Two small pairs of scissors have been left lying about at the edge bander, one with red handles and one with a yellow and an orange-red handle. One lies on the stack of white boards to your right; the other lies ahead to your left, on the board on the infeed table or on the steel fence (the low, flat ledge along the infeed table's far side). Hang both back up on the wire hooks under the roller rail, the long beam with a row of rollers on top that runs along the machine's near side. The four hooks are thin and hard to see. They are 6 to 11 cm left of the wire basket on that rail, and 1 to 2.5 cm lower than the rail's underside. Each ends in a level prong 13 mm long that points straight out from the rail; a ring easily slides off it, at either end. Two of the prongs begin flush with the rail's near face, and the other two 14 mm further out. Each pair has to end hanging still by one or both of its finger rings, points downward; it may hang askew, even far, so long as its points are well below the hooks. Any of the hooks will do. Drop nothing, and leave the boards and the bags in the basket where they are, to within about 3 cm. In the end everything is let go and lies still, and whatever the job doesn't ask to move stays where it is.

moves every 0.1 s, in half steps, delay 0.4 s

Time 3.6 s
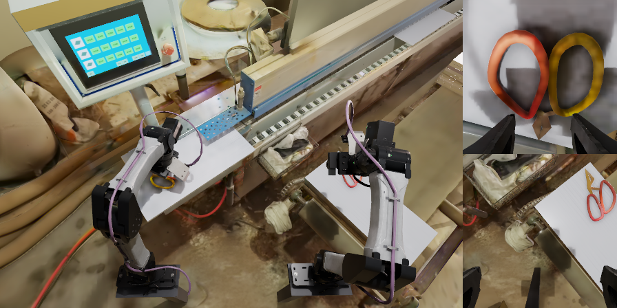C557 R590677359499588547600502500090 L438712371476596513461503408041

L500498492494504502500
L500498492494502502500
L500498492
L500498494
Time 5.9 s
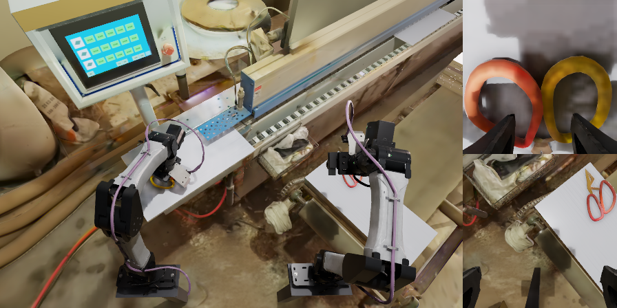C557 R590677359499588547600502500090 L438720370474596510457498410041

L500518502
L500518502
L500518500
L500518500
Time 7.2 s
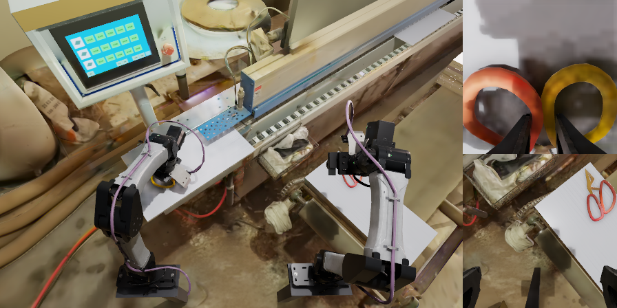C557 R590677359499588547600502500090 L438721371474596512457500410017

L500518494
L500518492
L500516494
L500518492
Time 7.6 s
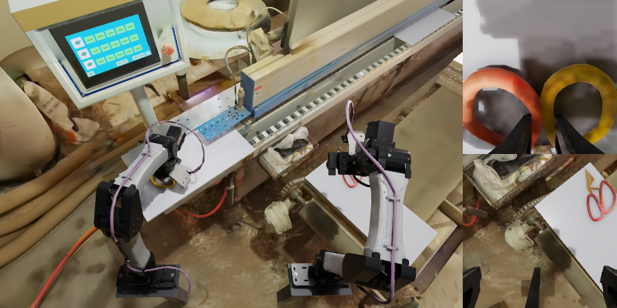C557 R590677359499588547600502500090 L438721371474596513457500410016

L498516492
L498516494
L498516492
L500516494
L513476479498500498490
L528434466500504498490
L552424461510494493490
L574418468523484487490
L563432476527478484490
L565448484529470480490
L572458490533464478490
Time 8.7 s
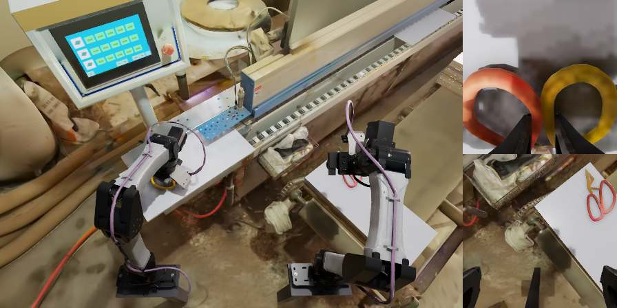C557 R590677359499588547600502500090 L440720368474596511456498410016

L556464497529468482490
L564464498535466480490
L568464500539462478490
L550468503535466482490
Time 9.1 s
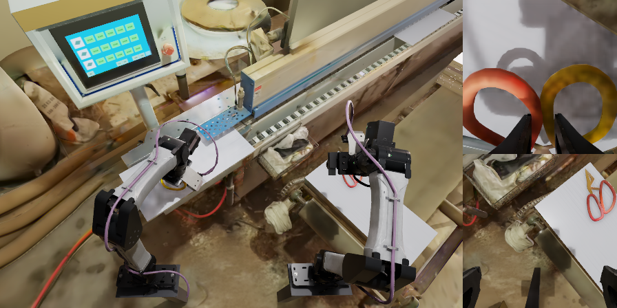C557 R590677359499588547600502500090 L451713364478596518461508408016

L560468503539466480490
L566466504541462478490
L549466507537466480490
L560464506539464478490
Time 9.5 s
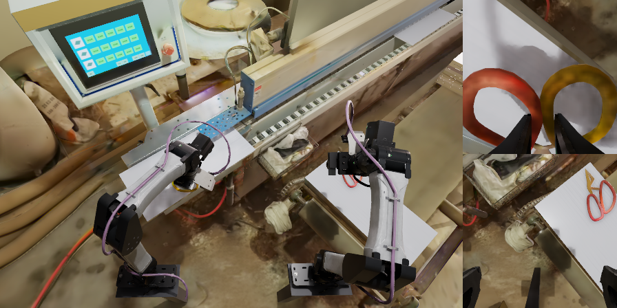C557 R590677359499588547600502500090 L463711362481595526473521406016

L567462508543460475490
L549464513537466480490
L565466512539466478490
L571464516543460475490
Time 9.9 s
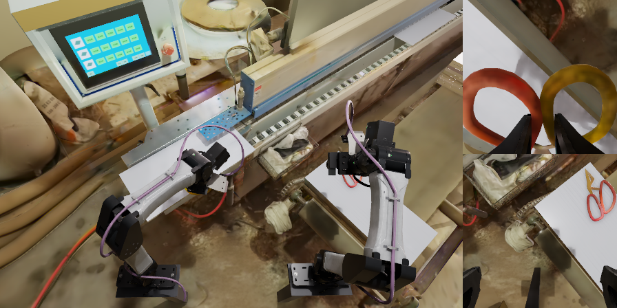C557 R590677359499588547600502500090 L473711359483592535485533407016

L557466521537466478490
L571462518541464476490
L575458516545460473490
L559458521539466478490
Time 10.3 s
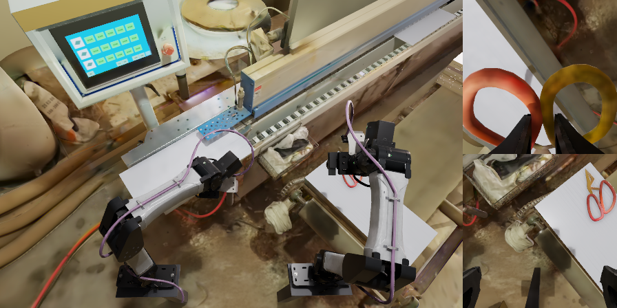C557 R590677359499588547600502500090 L481709357483588544499545411016

L565462512541466476490
L567460510543462473490
L551458517539466478490
L551470515539466474490
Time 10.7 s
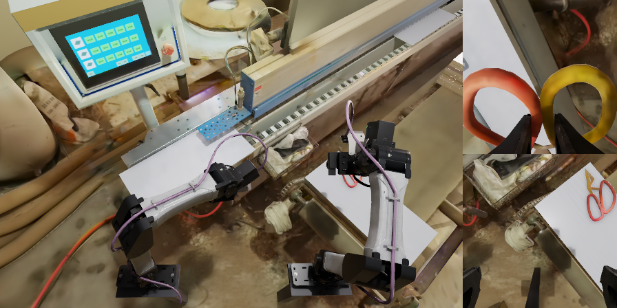C557 R590677359499588547600502500090 L493708357483582554513556418016

L545478517538462470490
L540494528542458463490
L538510534542458458490
L532520534541460454490
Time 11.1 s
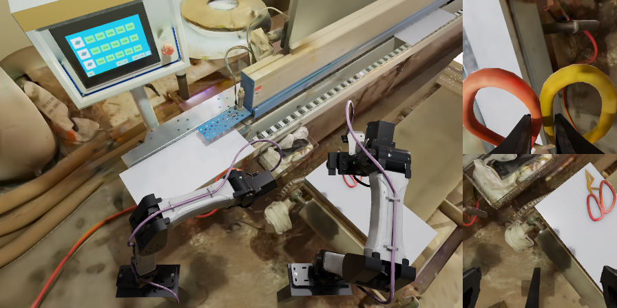C557 R590677359499588547600502500090 L504707356482576562527565429016

L528526536541460452490
L532532538541462452490
L536532538543462449490
L538530536543462447490
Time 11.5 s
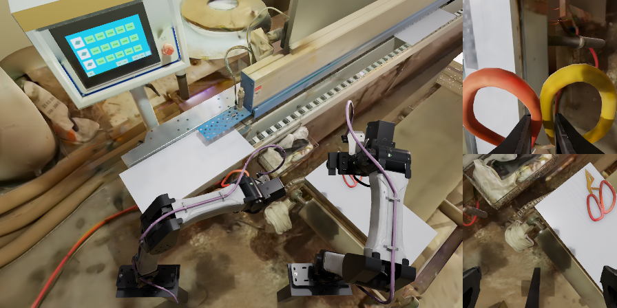C557 R590677359499588547600502500090 L509711357480570568545568443016

L536528536543462447490
L534526536543462447490
L532526536543462447490
L532526534543462447490
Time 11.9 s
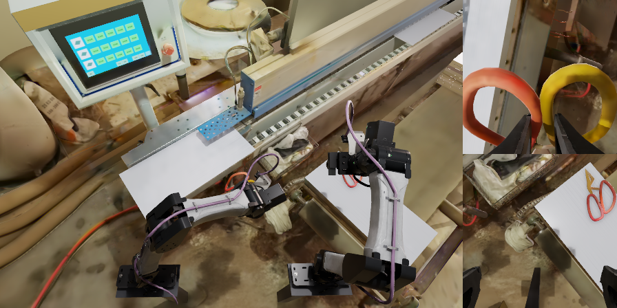C557 R590677359499588547600502500090 L512721360480565573565565461016

L530526534543462447490
L530526532545462449490
L530524532545462449490
L532522532545462447490
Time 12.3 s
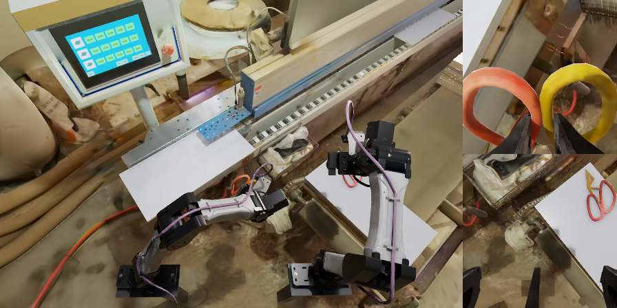C557 R590677359499588547600502500090 L516730364480559578582554480016

L536514534545464445490
L532508538547464443490
L526508541547464445490
L515514547547464447490
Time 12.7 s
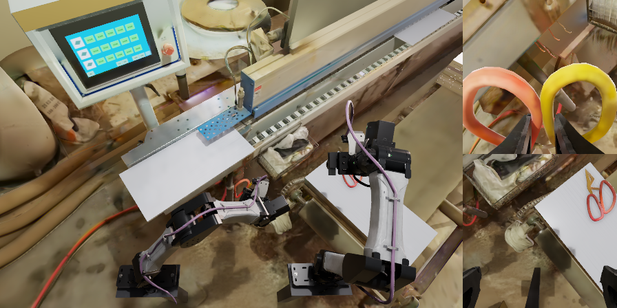C557 R590677359499588547600502500090 L519741367477552582592540501016

L505518552547464449490
L495518556549464449490
L490518561549462449490
L489512559547464451490
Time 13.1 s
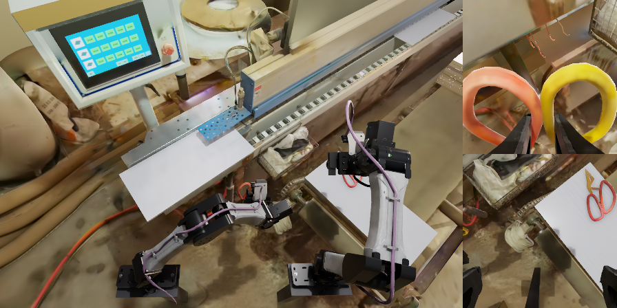C557 R590677359499588547600502500090 L522749370474546585596519519016

L493504552545468455490
L495496544542474462490
L500484532534480472490
L500482528531482476490
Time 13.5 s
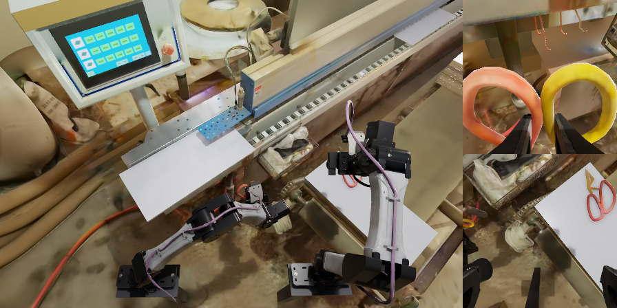C557 R590677359499588547600502500090 L521759376469539587594496535016

L500482528529484478490
L496484526527484482490
L491488525525484485490
L491488525525484487490
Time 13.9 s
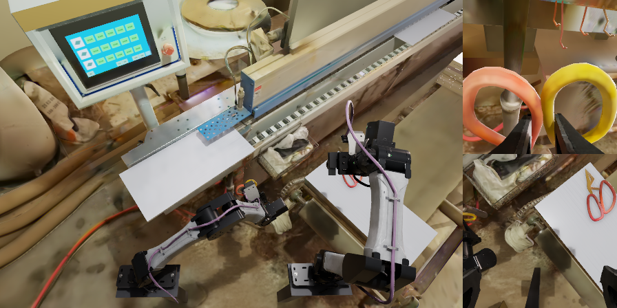C557 R590677359499588547600502500090 L520764381466535587588479543016

L493486524525486487490
L493486522523486487490
L493482520521488491490
L495476518520490493490
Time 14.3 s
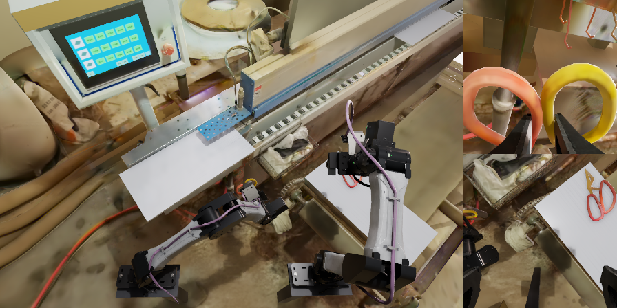C557 R590677359499588547600502500090 L520766383465533588584470545016

L497472514518492495490
L497472512518492497490
L497472512518492497490
L497472512518492497490
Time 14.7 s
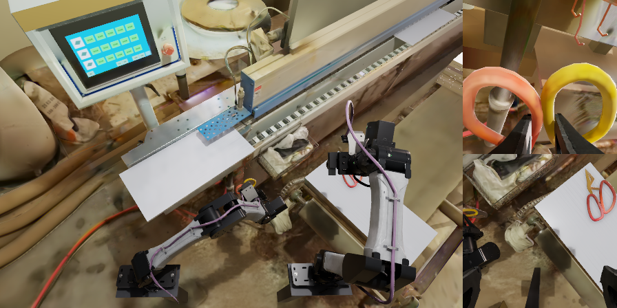C557 R590677359499588547600502500090 L519768384463532587581465547016

L497476510514494497490
L496484508510494499490
L496492504506496500490
L498496502
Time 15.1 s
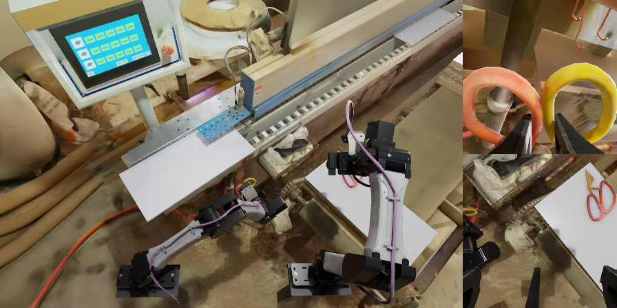C557 R590677360499588547600502500090 L519767385463530588580463547016

hold
L498504496
L498504498
L498504496
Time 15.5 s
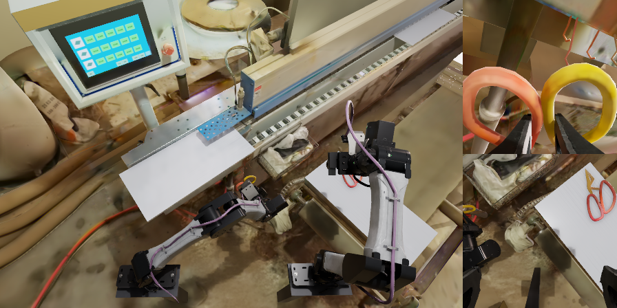C557 R590677360499588547600502500090 L519764386461525588578458547016

L498504498
L498504498
L500504498
L500504498
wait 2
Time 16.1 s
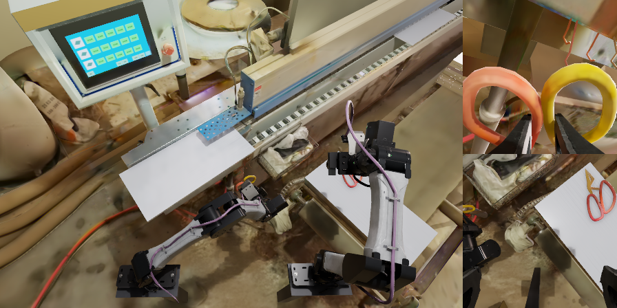C557 R590677360499588547600502500090 L519764386460525588578458547016

hold
L496504508498496500490
L495506518498488500490
L494506526500484500490
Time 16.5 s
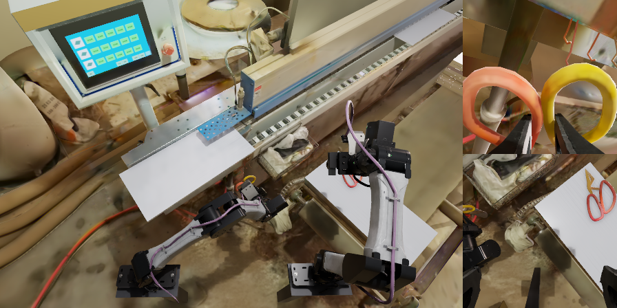C557 R590677360499588547600502500090 L519764386460525588578458547016

L488502529500484500490
L479498519498486504490
L477498513498492506490
L481498511500496504490
L483498511
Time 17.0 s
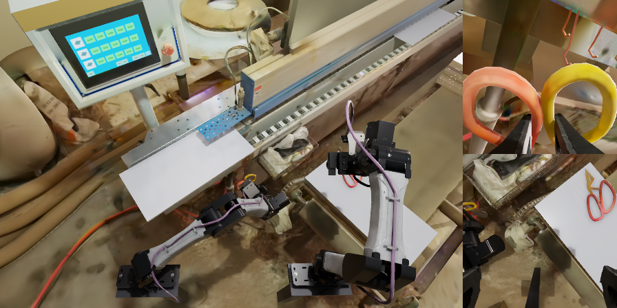C557 R590677360499588547600502500090 L520765389457526586575457551016

L489494515
L501482516
L503474516
L503472516
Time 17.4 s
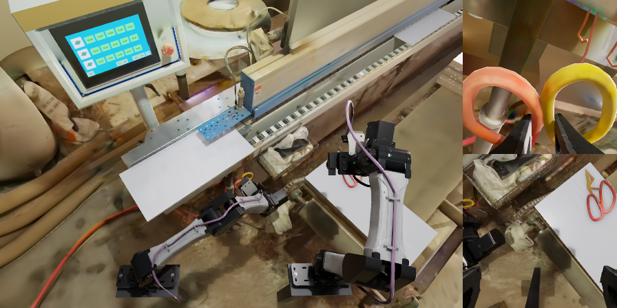C557 R590677360499588547600502500090 L516767391452526584573459555016

L503472514
L503472514
L501472514
L501474514
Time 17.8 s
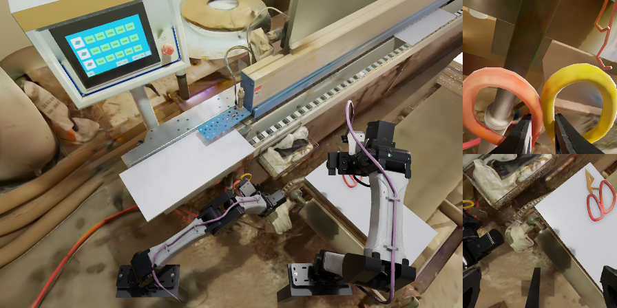C557 R590677360499588547600502500090 L515769391452526584574461554016

L501474512
L501474512
L501474510
L506482504
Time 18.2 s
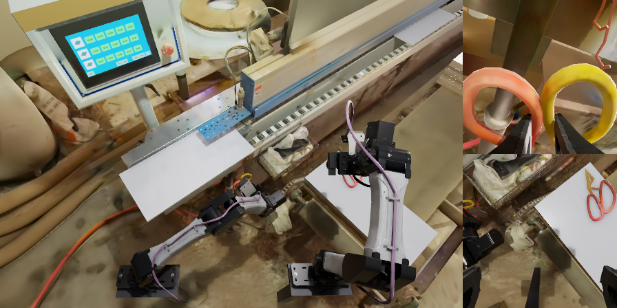C557 R590677360499588547600502500090 L516769391453526584575461554016

L512486499504502496490
L514490497
L516484493504502496490
L517480489504504496490
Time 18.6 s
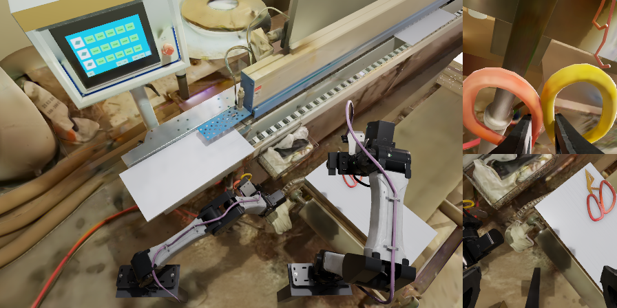C557 R590677360499588547600502500090 L516769391453526584575462554016

L517472489
L516466491
L516476491
L511498485
L509520479496504506490
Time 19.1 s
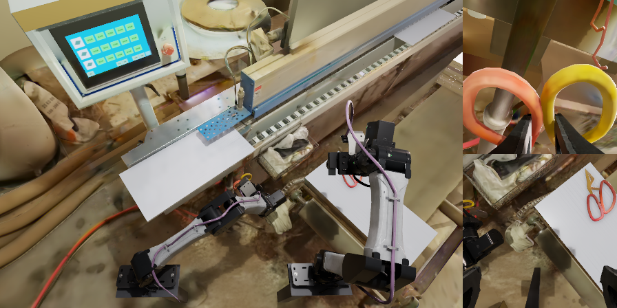C557 R590677360499588547600502500090 L516768391453526584575461554016

L507528478494504508490
L507528478494504508490
L509528477494504506490
L507528482496504504490
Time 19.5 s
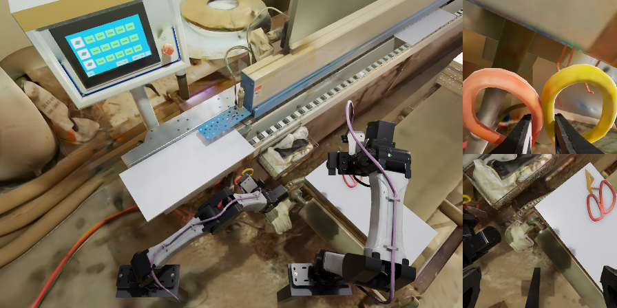C557 R590677360499588547600502500090 L517761393454525585572455553016

L507526486
L505524488
L502524492
L496522496
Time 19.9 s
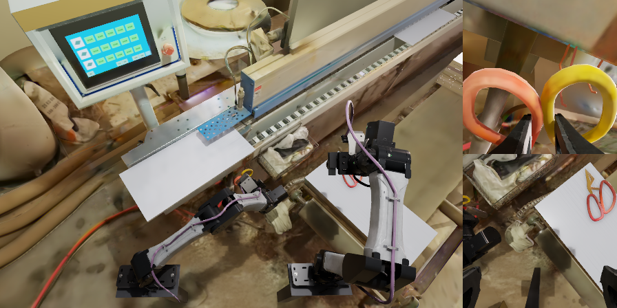C557 R590677360499588547600502500090 L517761393453525585573457553016

L496514500
hold
hold
hold
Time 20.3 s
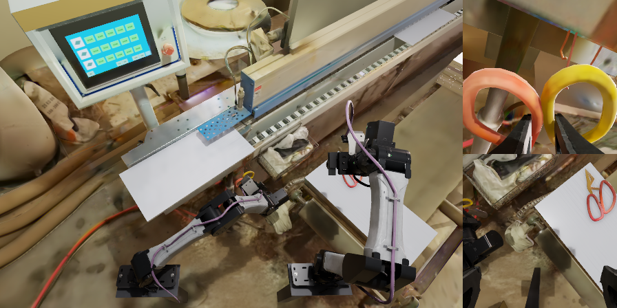C557 R590677360499588547600502500090 L518763391454525585575459552016

hold
hold
hold
L498498504500498500490
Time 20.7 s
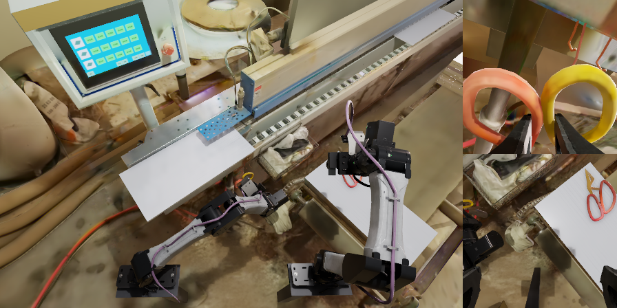C557 R590677360499588547600502500090 L517765390454525585575459552016

L493500510
L493500510500496500490
L487504513
L485508517498494502490
L483510515498494504490
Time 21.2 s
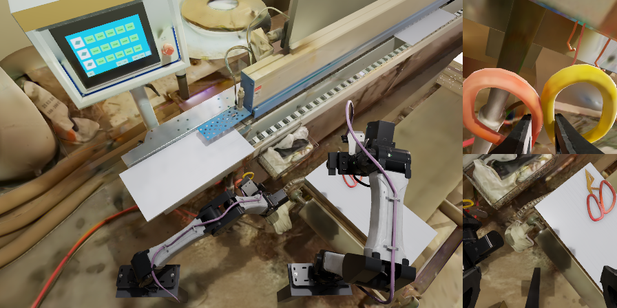C557 R590677360499588547600502500090 L518764391454525585574458552016

L487508511498496504490
L488508503496498506490
L490506499496498506490
L490506499
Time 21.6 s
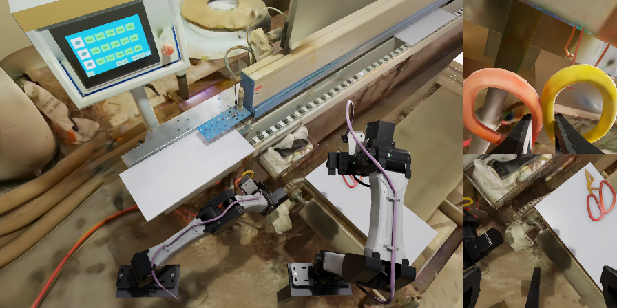C557 R590677360499588547600502500090 L517764393453525585573457553016

L492504500
L492504500
L494502500
hold
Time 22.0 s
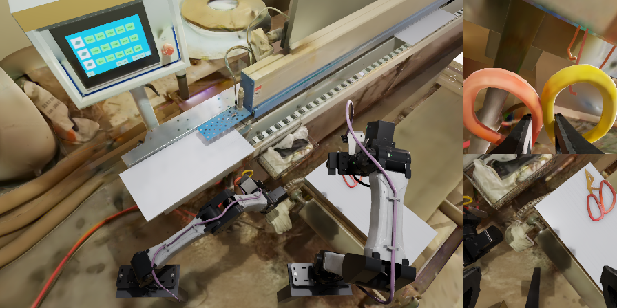C557 R590677360499588547600502500090 L517764393452525584573457554016

hold
hold
hold
hold
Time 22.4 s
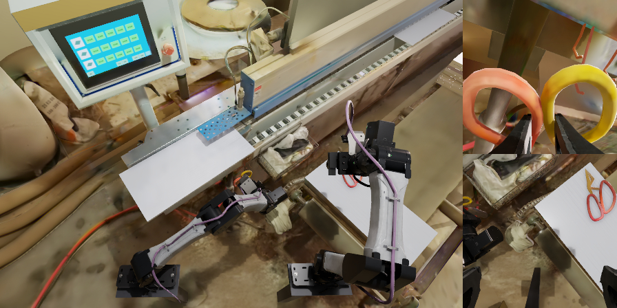C557 R590677360499588547600502500090 L516765393452526584573459555016

L500508504
L496516506502500498490
L498514506
L498510504
L498506500500502500514
L500506498500502502511
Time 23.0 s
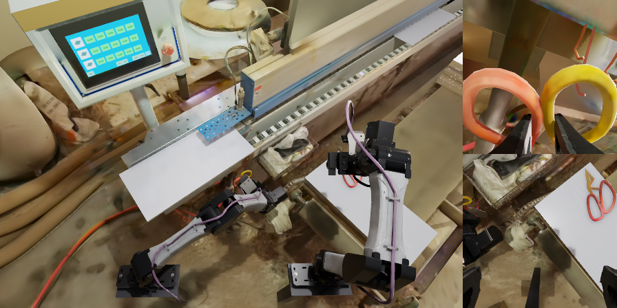C557 R590677360499588547600502500090 L516765393451526584573459555016

L498506498498502502508
L500504498
L498506496
L500504498
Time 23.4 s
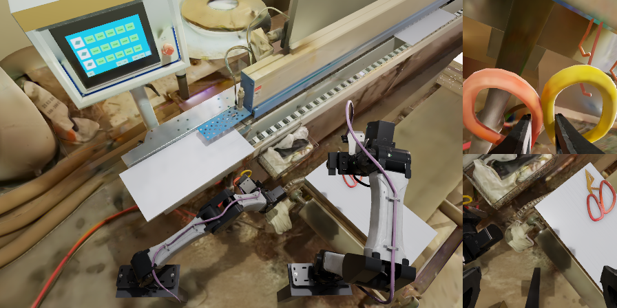C557 R590677360499588547600502500090 L515766394451525584572457555022

L502500500498500500510
L504496500500500498510
L504496500500500498506
L504496502
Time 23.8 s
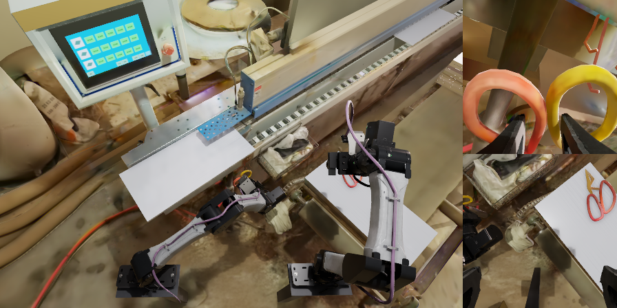C557 R590677360499588547600502500090 L515767394451524584573459554026

L504496502
L504496502
L506496498
L506500492500502498500
